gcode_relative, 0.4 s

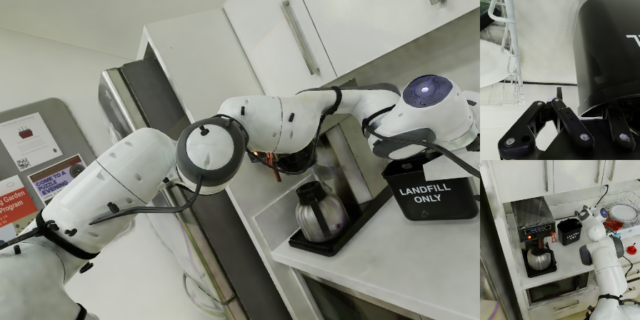R 756 -511 136, 70 -4 -72, 12 99 6, 49. Camera -43 -522 472, 75 65 -11, 54 -71 -45

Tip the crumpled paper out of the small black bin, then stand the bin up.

G91 G1 X0.3 Y-0.5 Z-0.3 A0.3 B-0.2 C0.0 S8.7
